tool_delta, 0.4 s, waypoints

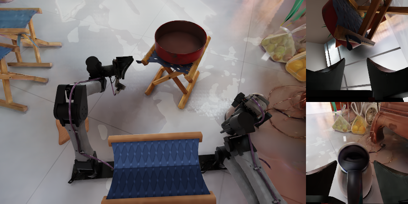R 432 609 354, 79 -9 61, 61 -1 -79, 86. L -123 583 609, 99 -4 16, -5 82 57, 51. Camera 850, -2 85 52, 100 2 0

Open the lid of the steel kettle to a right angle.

R501499496501501500501 L500500500500500500501
